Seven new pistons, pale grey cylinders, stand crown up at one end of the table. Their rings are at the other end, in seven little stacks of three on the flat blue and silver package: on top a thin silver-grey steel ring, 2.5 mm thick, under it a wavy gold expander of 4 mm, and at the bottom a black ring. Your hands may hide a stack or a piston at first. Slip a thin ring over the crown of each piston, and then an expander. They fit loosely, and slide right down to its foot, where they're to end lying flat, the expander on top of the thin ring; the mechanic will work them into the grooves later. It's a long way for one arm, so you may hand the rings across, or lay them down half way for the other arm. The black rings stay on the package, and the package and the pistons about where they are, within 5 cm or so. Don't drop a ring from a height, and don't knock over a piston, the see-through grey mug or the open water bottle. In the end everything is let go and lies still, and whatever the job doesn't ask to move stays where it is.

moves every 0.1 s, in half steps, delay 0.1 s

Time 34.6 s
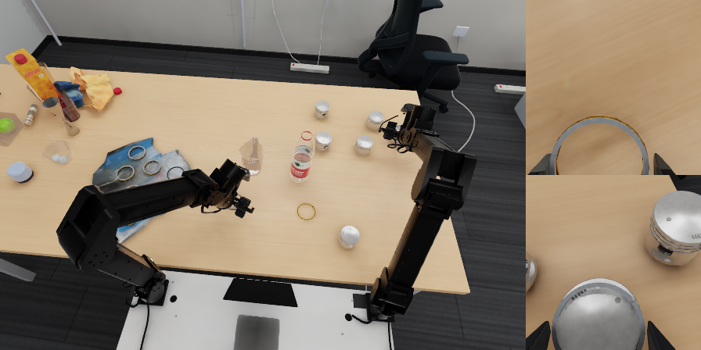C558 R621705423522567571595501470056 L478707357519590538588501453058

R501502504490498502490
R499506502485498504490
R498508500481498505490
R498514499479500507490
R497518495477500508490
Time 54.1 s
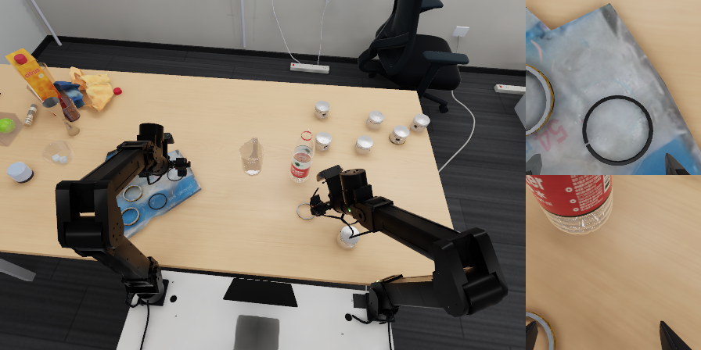C558 R545708359470574560590501544072 L423704384497590543600501507072

R451508461504488501500 L457502509500488500500
R469504477502494501500 L471500507500492500500
R477510483502494501500 L475500506500494500500
R480518485502494501500 L475500506500494500500
R477520483500494502500 L472500505498492500500
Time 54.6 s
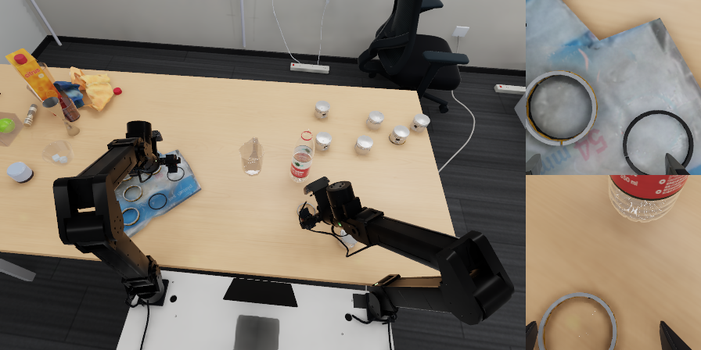C558 R538710353465573559586500550072 L416704386494590543599500513072

R482514488500496502500 L480500503498494500500
R491510496 L482502501498494500500
R496510499 L482502501498494499500
R498510500 L482502501498494499500
R498510500 L484502500500494500500
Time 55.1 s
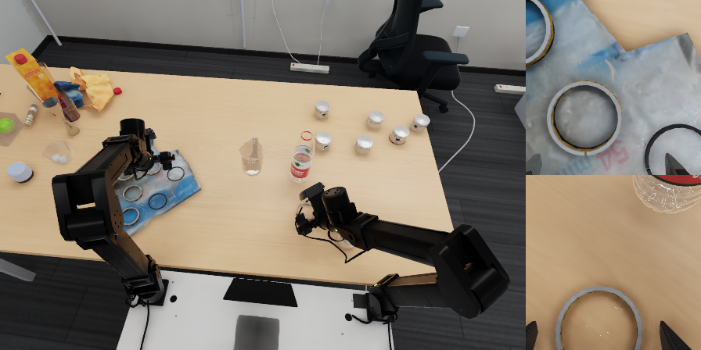C558 R535713351463573558585501553072 L411704387492590542598500518072

R498508500 L483502498
R500508500 L484502500500494500500
R500506500 L488502501
R500504500 L494500501
hold
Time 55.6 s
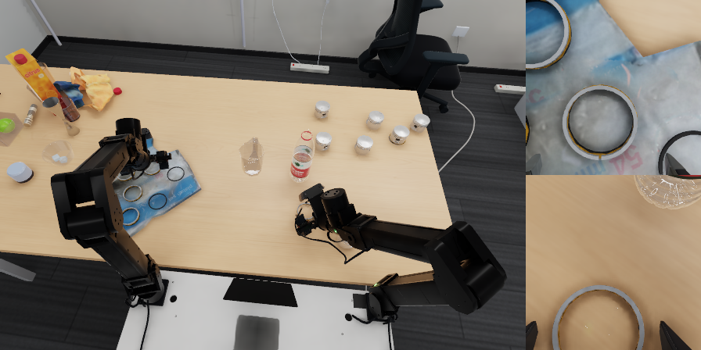C558 R535714351463573558585501553072 L409704388491590542598500520072

hold
L498502499
hold
R500502498 L495510512
R500504498 L493516522
L494514518
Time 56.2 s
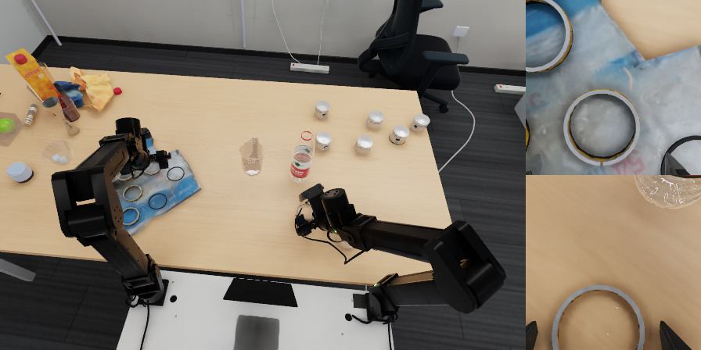C558 R535715351463573558585501553072 L408706389491591541598500520072

L497512513
L497514511
L499516511
L498514509
L500508506
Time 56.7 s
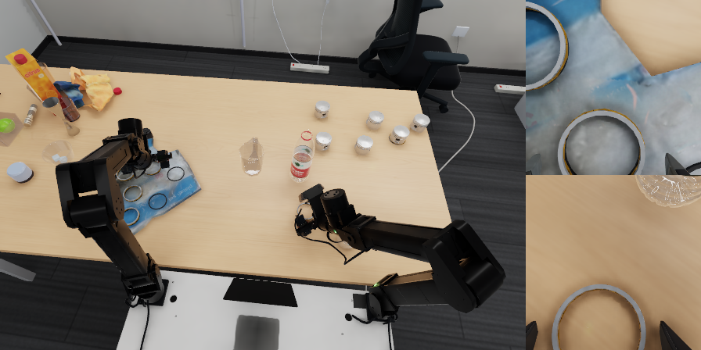C558 R535715351463573558585501553072 L408709392491590542598500521072

L500510502
L500514500
L500518498
L500512498
L500504500
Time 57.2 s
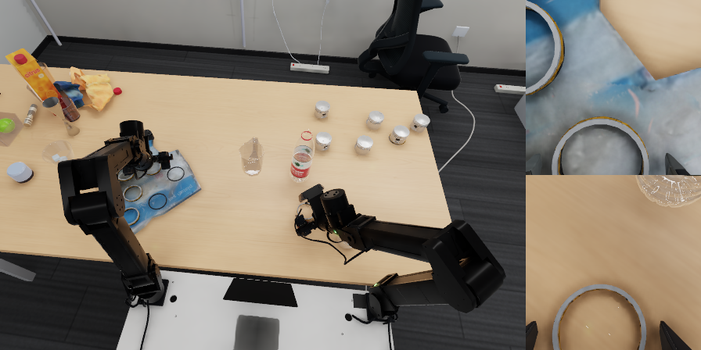C558 R535715351463573558585501553072 L407712392491590542598500521072

hold
hold
hold
R500500500500498500474 L501502498498500500474
R500500500500500500474 L500502500498500500474
R500500500502500500485 L500502498498500500485
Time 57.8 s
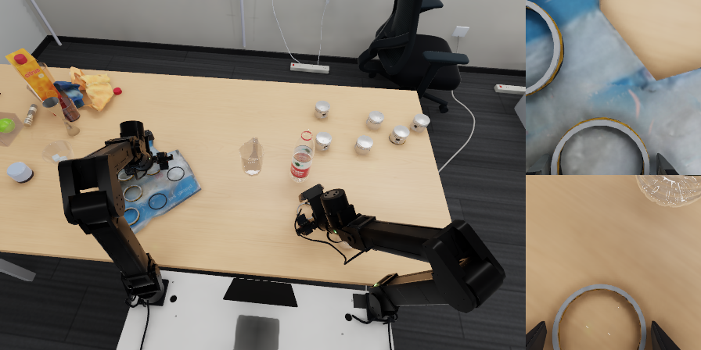C558 R535715351463573558585501553057 L407712392491590542598500521058

R500500500502500500490 L501500498500500500489
R500486500500500500490 L501488498500500500489
R500474500500500500490 L501476498500500500489
R513462509502506500490 L505466497500504500490
R527458518501512498490 L510460499500508500490
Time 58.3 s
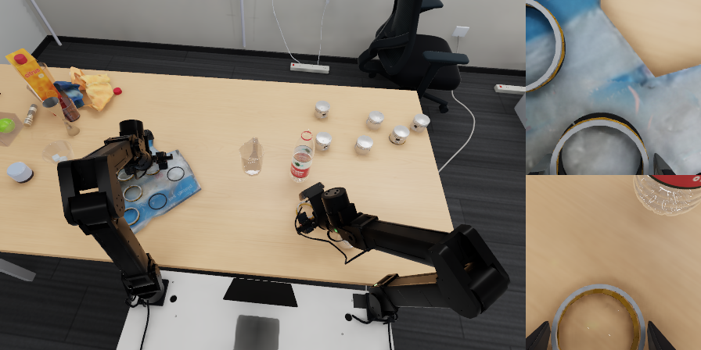C558 R535711351463572559585501553057 L407710392491591541598501521058

R545464530501516498490 L521468495500512500490
R555474536504518499490 L533478492502512500490
R557482537504516499490 L539488490501512498490
R554480540504514499490 L540494488500512498490
R550478541504514501490 L540494488500512498490
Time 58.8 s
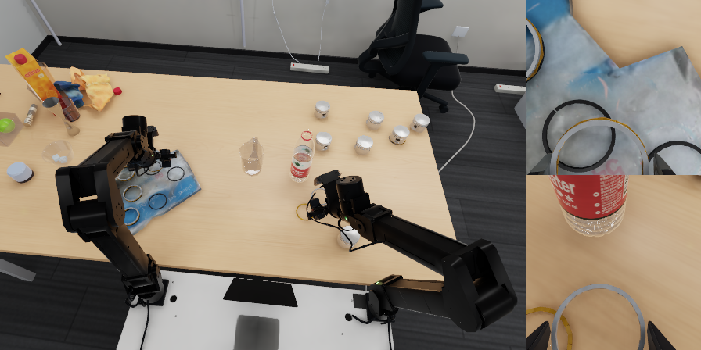C558 R548704360474570567592498538056 L414705390494591542599501513058

R552482540504514501490 L540494488500512500490
R554484540504514499490 L538496488502512500490
R552482542504514499490 L538498486502512500490
R553480544506514500490 L537498491502510500490
R552482542506514500490 L537496492502510500490
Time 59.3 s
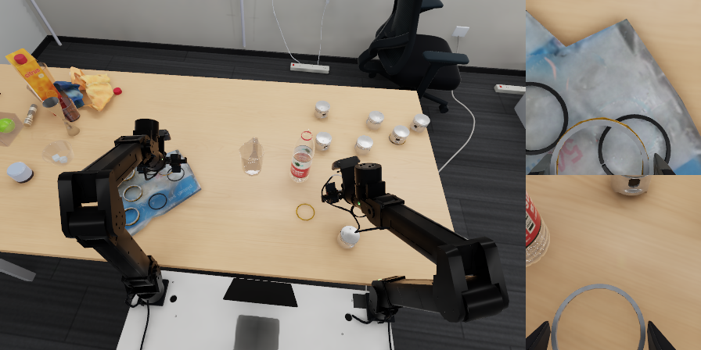C558 R560701369483568571597497526056 L423705387498591541600500504058

R551482545506514500490 L537496492502510500490
R553480546506514500490 L537496491502510501490
R553482546506514500490 L537496491502510501490
R553482544508514500490 L535496491504510499490
R553482546508516500490 L535498493504510499490
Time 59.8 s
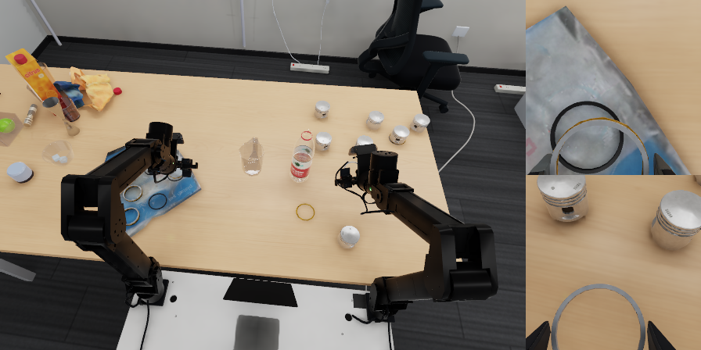C558 R574698380494565576599496511056 L433705384502591542600501494058

R553482546508516500490 L537498492502510500490
R556482548506516500490 L537496492502510500490
R557482545506516500490 L537496491502508500490
R557484545506516500490 L537498491502508500490
R557484545508518500490 L537500491501508498490
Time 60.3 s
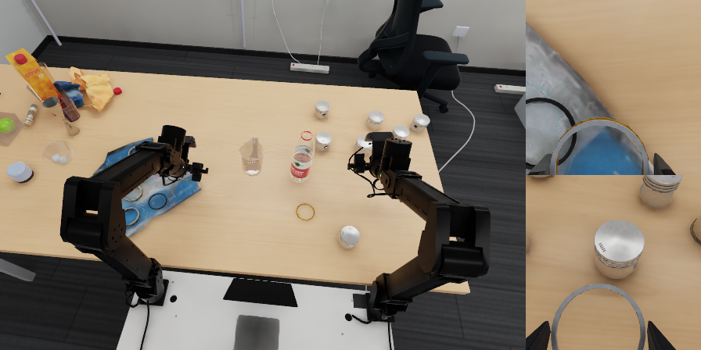C558 R585696390503562578600496500056 L441706382505591541599501486058

R557486545508518500490 L535498491502510500490
R560486547508518500490 L537496491502510500490
R560486547506518500490 L537496492502510500490
R559488545506518500490 L537498491502508500490
R559490545506518500490 L537500491502508500490
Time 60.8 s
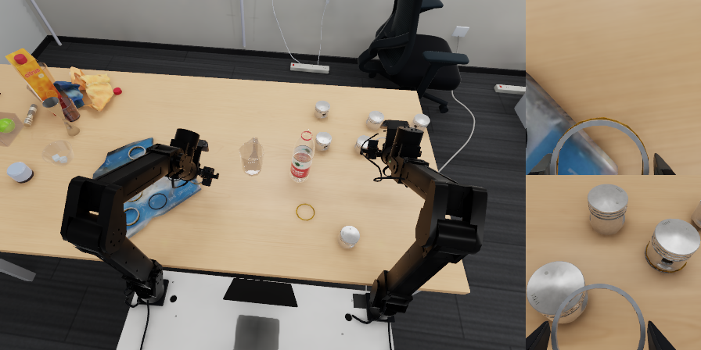C558 R600694402515559579599496485056 L451706379509591541597501476058

R559492545506518500490 L537500491501508498490
R561494544508518500490 L537498492501510498490
R561494544508518500490 L537498491502510500490
R561498544508518500490 L537500491502510500490
R559498545508518500490 L537500492502508500490
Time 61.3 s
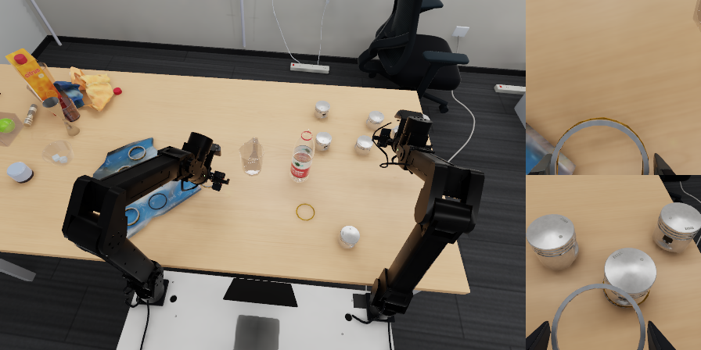C558 R614695413526556579596497471056 L460706376513591540595501468058

R559500545508518500490 L537500492502508500490
R559500545508518500490 L537500492501508498490
R561502544508518500490 L538498494501508498490
R560504542506518500490 L540498494501510498490
R560506542506520500490 L540498494502510500490
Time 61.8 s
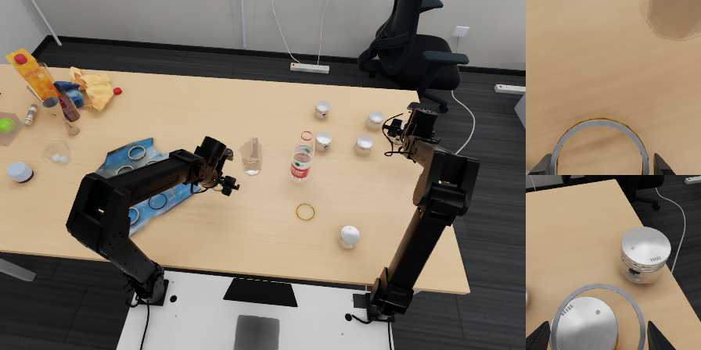C558 R626698423535553577591498459056 L467707373516591539592501461058

R555506537506518499490 L535498493502508500490
R537504522504512499490 L524498498
R532502519502510500490 L521496501501504498490
R530498521504510501490 L519496501502504500490
R529502517502510501490 L520496499502506500490
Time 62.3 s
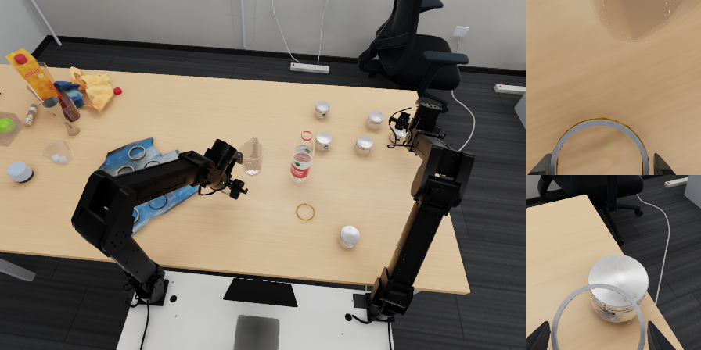C558 R636700431544550575586499449056 L474707371518591538589501455058

R526504512502510500490 L516498498
R519500510502508500490 L513498501
R512500507 L515498500501502498490
R507502504 L516498500501504498490
R507506502 L518498499
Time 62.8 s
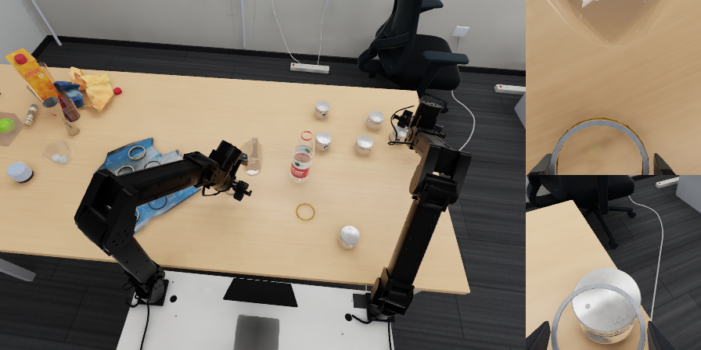C558 R639702434547550573584500446056 L477707370519591537588501453058

R507506502 L518496499501504498490
R507502504 L518496499501504498490
R507494504 L513496501
R505490503 L509498502
R505488503 L505498503
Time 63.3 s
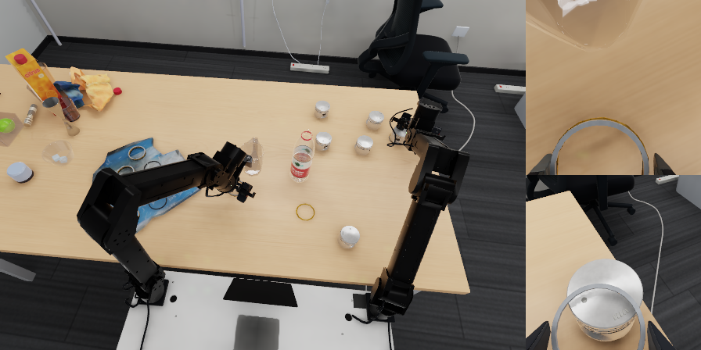C558 R640705434547550572584499446056 L480708369520591537587501450058

R504488501 L505496503
R504488501 L505496503
R504488501 L505496503
R504490501 L505498503
R504492501
R502492501
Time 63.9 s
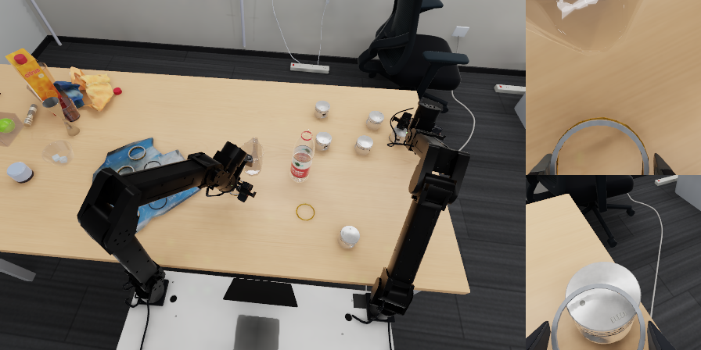C558 R640705434548550573584500445056 L480707369521590537587501450058

R500496500
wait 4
R506500507
R509504512
R512512515
R511528512494498501490
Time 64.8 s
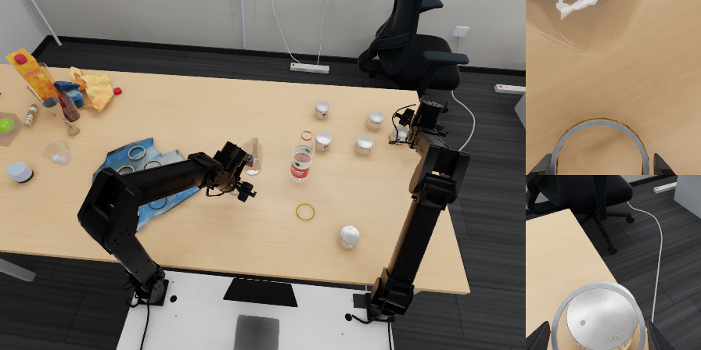C558 R642702436548547574583500445056 L480707370521590537587500450058

R506526507494498501490
R501520506
R500518506
R499518504
R499518502
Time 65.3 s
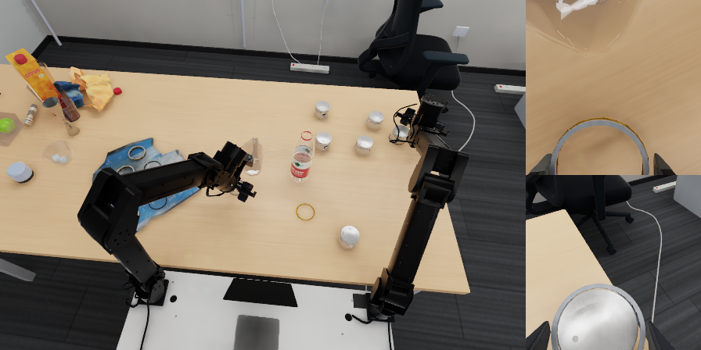C558 R644703438549547574583501445056 L480707370521590537587500450058

R498516500
R498516500
R498518500
R498518500
R500514500493498504490
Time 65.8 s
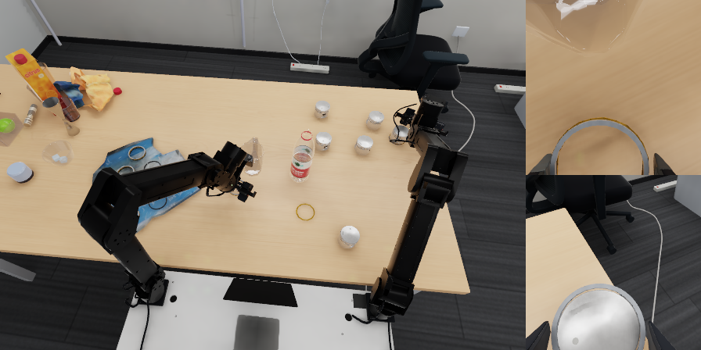C558 R644705438548548573583500445056 L480707370521590537587500450058

R501508504491500506490
R503506503488500509490
R500512502482500511490
R500518498481500513490
R497524497479500514490
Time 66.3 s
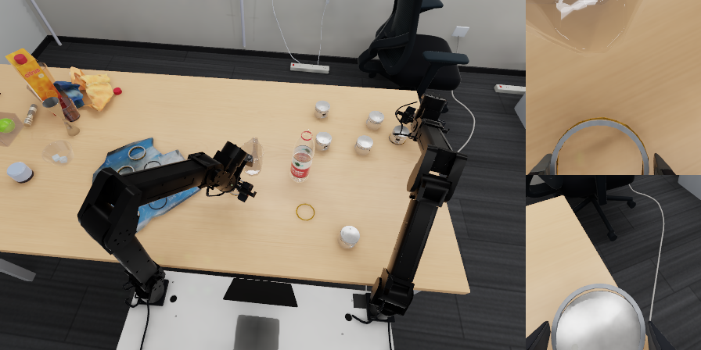C558 R644705440545556569584500446056 L480707370521590537587500450058

R497520495486500510490
R496514493493500506490
R499506496
R500504498
hold
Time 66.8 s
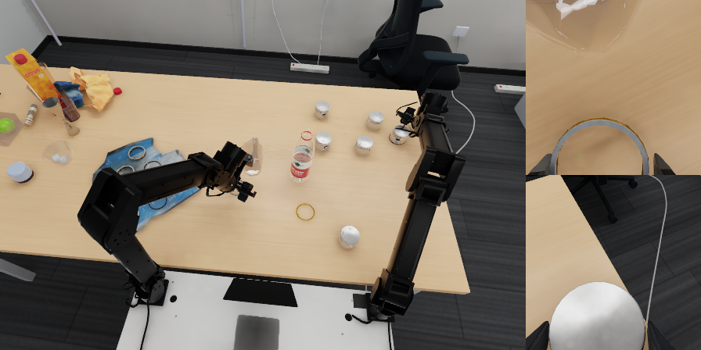C558 R644707439542563565584500446056 L480707370521590537587500450058

hold
hold
R498502500497500503490
R500504498493500504490
R500508498493500504490
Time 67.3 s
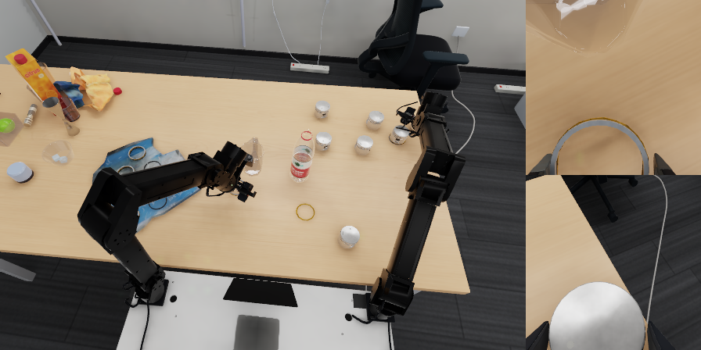C558 R644707439541564564584500446056 L480707370521590537587500450058

R500514498495500503490
R500512500497500503517
R500506500498500500517
R500488500500500500512
R500474498
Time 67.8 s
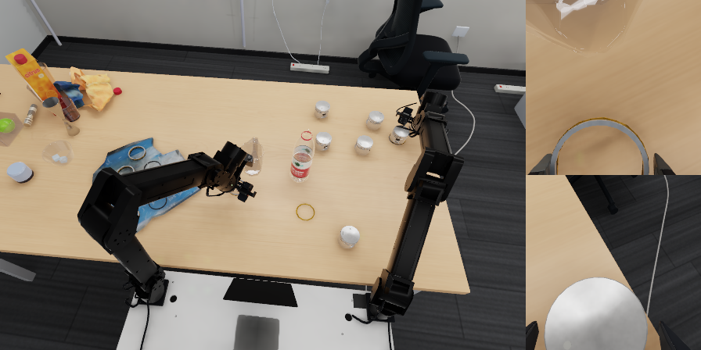C558 R644709439540567562584500446072 L480707370521590537587500450058

R490454492500494500500
R482434486500488500500
R466442474501484498500
R453468462500482498500
R448486460500482498500
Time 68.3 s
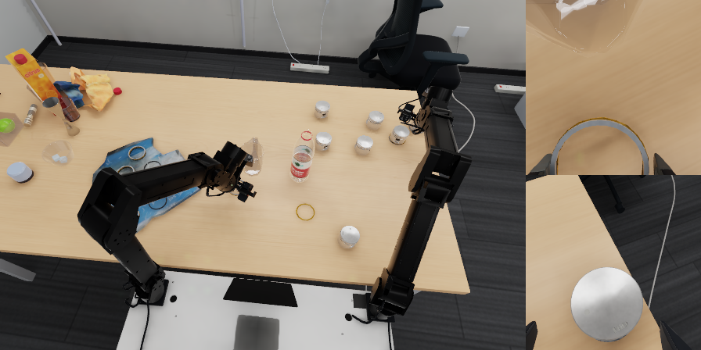C558 R639701432535569563588500452072 L480707370521590537587500450058

R445484463501482498500
R440480466505482497500
R442482467505482497500
R443486465503482497500
R445488464504480499500
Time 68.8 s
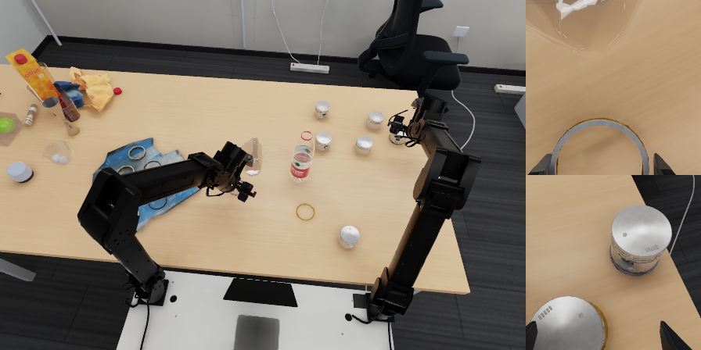C558 R627701422527570566593500462072 L480707370521590537587500450058

R443490463504480499500
R443492463503482497500
R441494464501482498500
R443494465501482498500
R445496463502482500500
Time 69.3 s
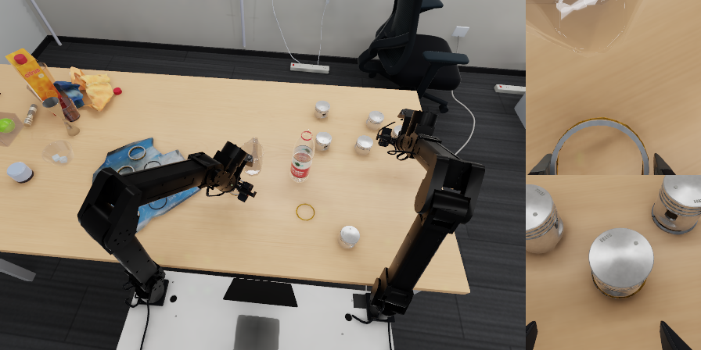C558 R612701410517570569597500477072 L480707370521590537587500450058

R443498463504482499500
R443498463504480499500
R443498463501480498500
R443498463501482498500
R441502462502482500500
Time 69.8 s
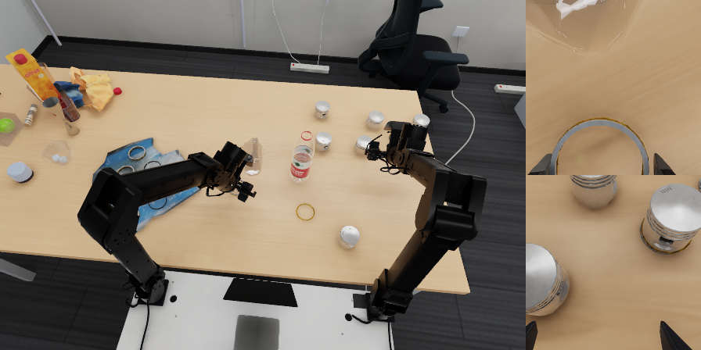C558 R599702399507570571600500490072 L480707370521590537587500450058

R442504461502480500500
R444504461502480500500
R442504461502482500500
R441504462502482500500
R442504461502482500500
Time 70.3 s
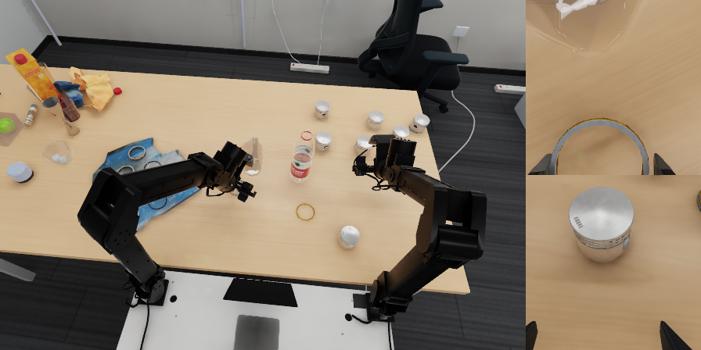C558 R586704387497571570600501504072 L480707370521590537587500450058

R442504461501482498500
R442504461501482498500
R444506461500482500500
R446506460500482500500
R444506459500482500500
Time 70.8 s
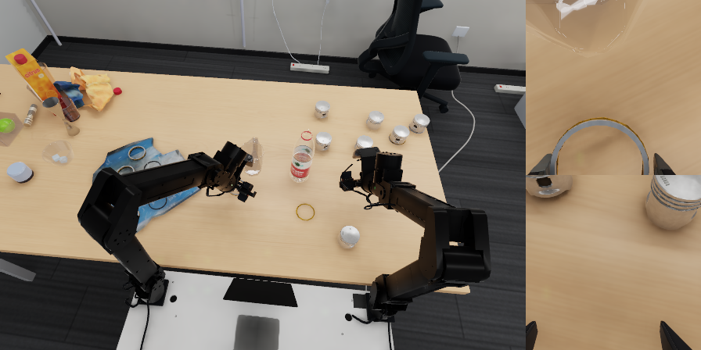C558 R573706377487571569598500517072 L480707370521590537587500450058

R442506459500482500500
R442506459500482500500
R444506459500482500500
R446506458500484498500
R446506458500484498500
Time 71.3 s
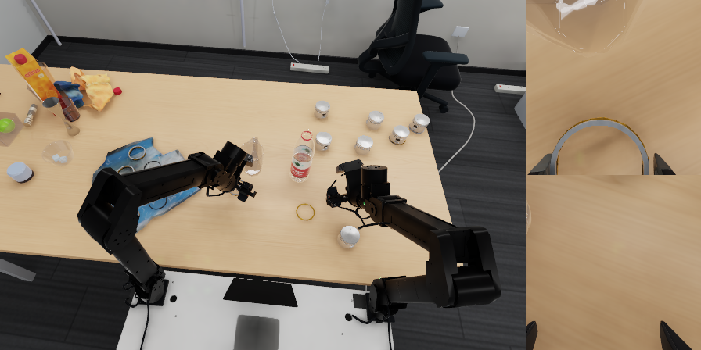C558 R559707366477572566595500532072 L480707370521590537587500450058

R445508456500486500500
R447510456498486500500
R448506458498486500500
R451504461500486498500
R458508465498488499500
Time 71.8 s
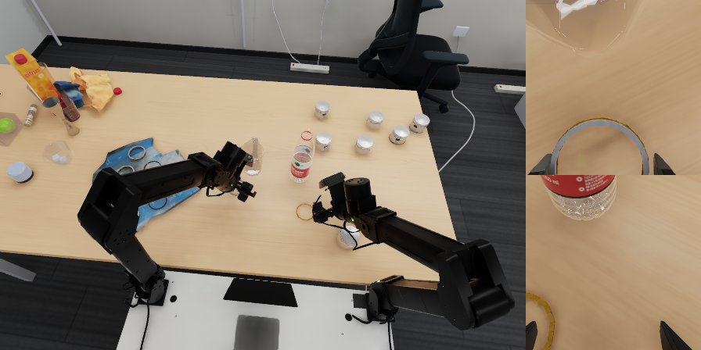C558 R546709356468571562589500545072 L480707370521590537587500450058

R468508471498492499500
R483506484
R486504487498496499500
R484504486
R483504484500496500500
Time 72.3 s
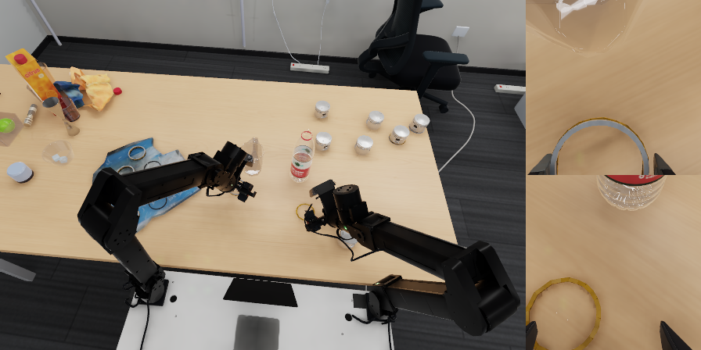C558 R541710351465572560587501550072 L480707370521590537587500450058

R486504487500496500500
R488502493
R486500493500496500500
R488500493
R490502492
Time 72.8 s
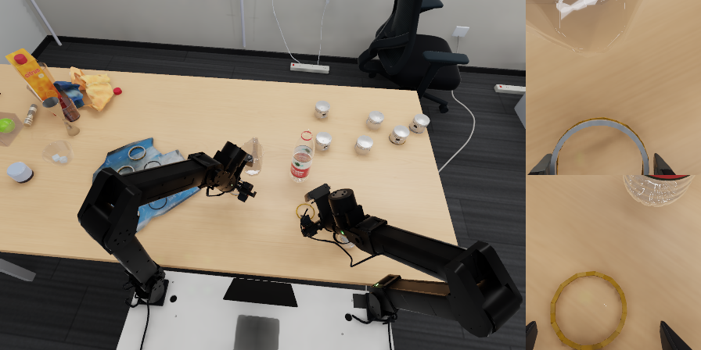C558 R538710348463572558585501552072 L480707370521590537587500450058

R495502495
hold
hold
hold
R490514509500506498500
R482526519500514500500
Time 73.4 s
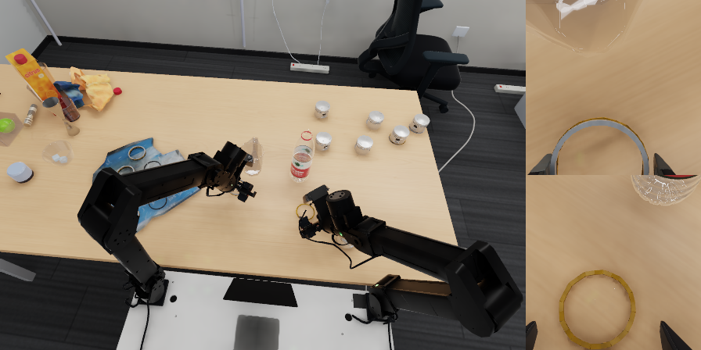C558 R536712347464573558585501552072 L480707370521590537587500450058

R485524520502522501500
R490516519505524503500
R495508512502516501495
R500502506500508500495
hold
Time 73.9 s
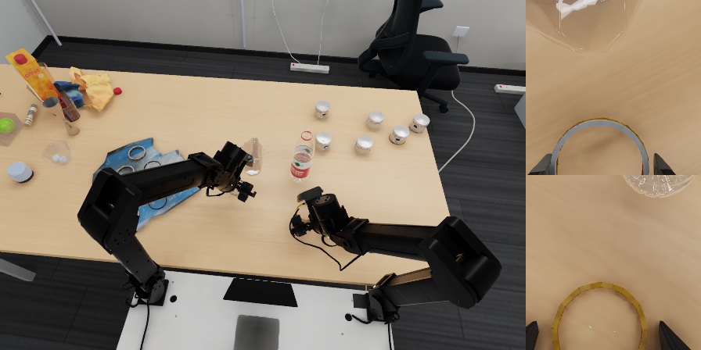C558 R534716350471572563591501541068 L480707370521590537587500450058

hold
hold
hold
R502502500500500500478
R502502500500500500478
R500502500500500500488
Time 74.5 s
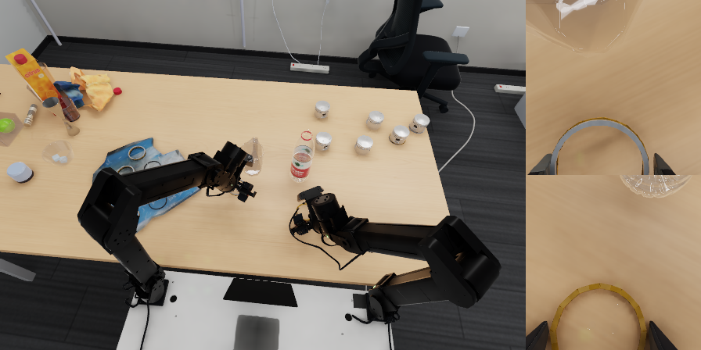C558 R534716350472572563591501540058 L480707370521590537587500450058

R500502500500500500488
R502502500500500500488
R501500498
hold
R501488498
R500476500
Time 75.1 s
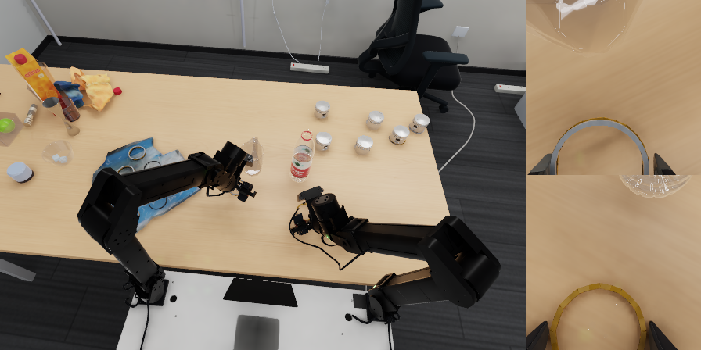C558 R534715350472573563591500540058 L480707370521590537587500450058

R511460512502506500490
R524448523504512501490
R542456535506514500490
R552466540506516499490
R552474542506514499490 L512500497500504500490
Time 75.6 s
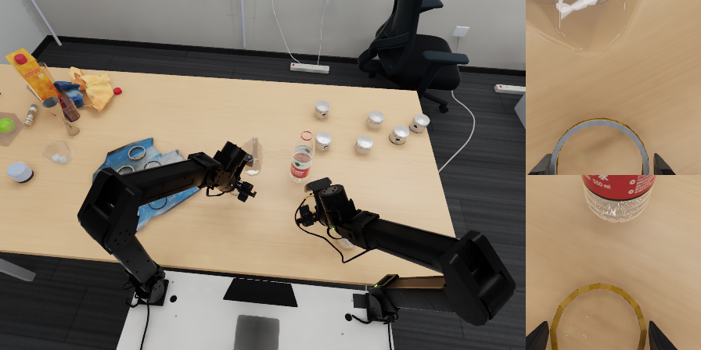C558 R542707355478572566595499531058 L480707370521590537587500450058

R551472545506512500490 L525500492500508500490
R551472545506512500490 L532500490500510500490
R549472545508512500490 L532502490500508500490
R549474545508512500490 L530502490500508500490
R552474549508512500490 L530502490500508502490
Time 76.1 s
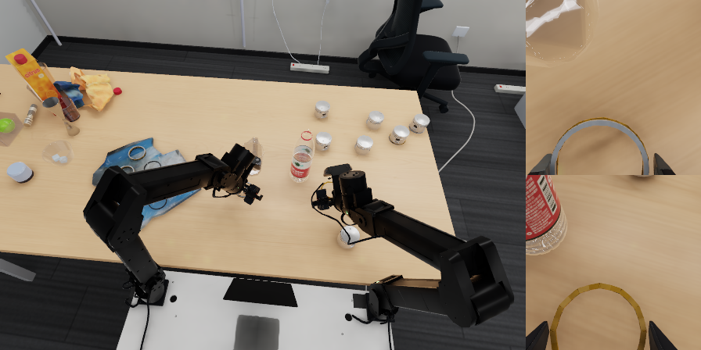C558 R554703364487570571598498520058 L487708367523591536583500445058

R552472551509512502490 L531500492500508502490
R550472551511510501490 L530502490500508500490
R550474551510510499490 L529502491500508500490
R550474551510512499490 L529502491500508500490
R552472551510512499490 L531500492500508500490
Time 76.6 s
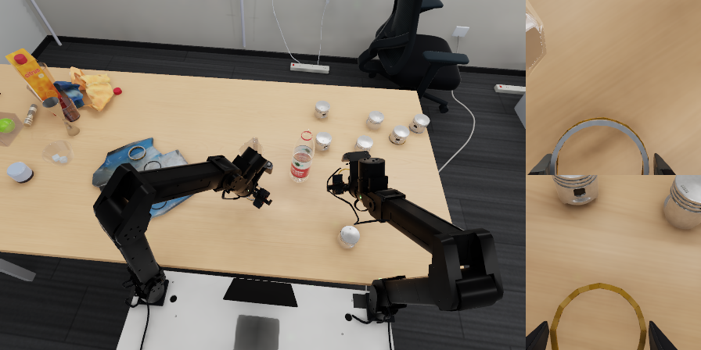C558 R569700375497567574600497507058 L495708365526591534579500438058

R552474551510512499490 L532500490500508500490
R553474553510512499490 L532502490500508500490
R555474552510512499490 L530502488500508502490
R555474552510512499490 L529502491500508502490
R555476552510514499490 L529502491500508502490
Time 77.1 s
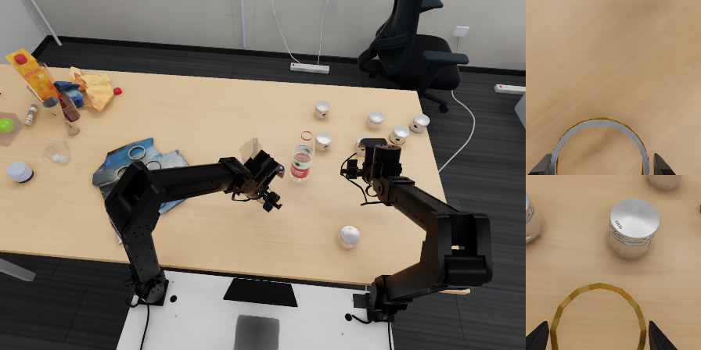C558 R582697386506564576600496495058 L503708362529590532574500433058

R554476550510514499490 L529504491500508502490
R555476552510514499490 L528502489500508502490
R557478552510514499490 L528502489500508502490
R559478551510514499490 L529502491500508500490
R559480551510514499490 L529504491499510502490
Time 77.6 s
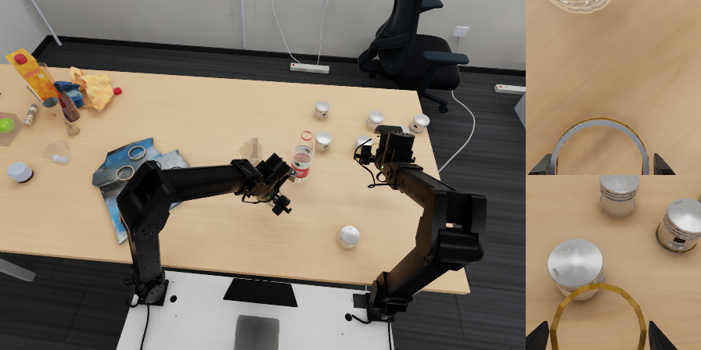C558 R595696397515562577599496484058 L511709360531590530570500428058

R557480552510514499490 L530502490499510502490
R559482551510514499490 L529502486500510500490
R561482551510516499490 L529502486500510500490
R561486551512516499490 L532502488500510500490
R561488551512516499490 L532500490500510500490
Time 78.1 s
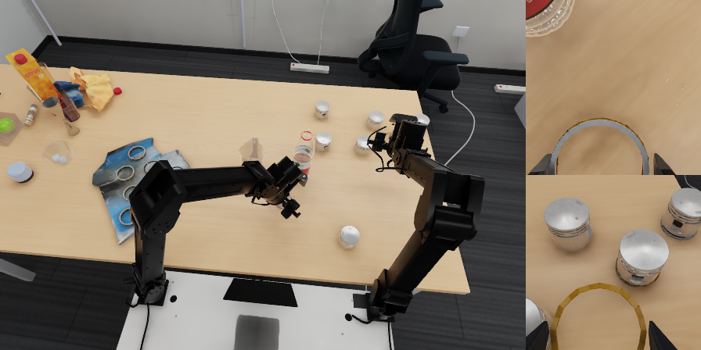C558 R607695407523559577596497473058 L518709358532590528565500424058

R561490551510516498490 L530502488499510502490
R561488551510516498490 L530502488499510502490
R560492549510516498490 L529504486498510500490
R560494547510516499490 L529504486498510500490
R560496547510516499490 L529502486500510500490
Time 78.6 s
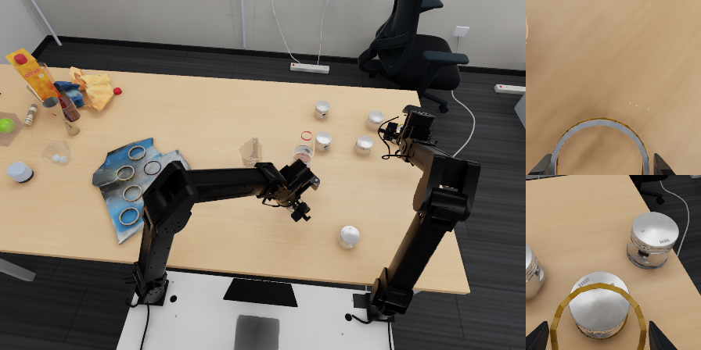C558 R621697418533556576592498462058 L526710356534590526559500419058

R560496549510516498490 L529502486500512502490
R560498547510516498490 L530506488500512502490
R554498542510514498490 L526508489498510500490
R539494529508510498490 L516506492498506500490
R531492523506510499490 L509508494498506500490
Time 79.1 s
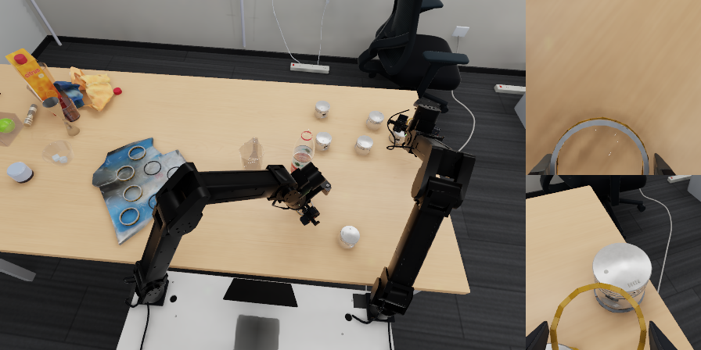C558 R635701429543552574587499451058 L533711353536590523553500415058

R531490523506508499490 L505510495
R528492522506508499490 L505512497500506500490
R523492517504506499490 L506510499
R520490513504506499490 L505508497
R515488511506506499490 L501508496
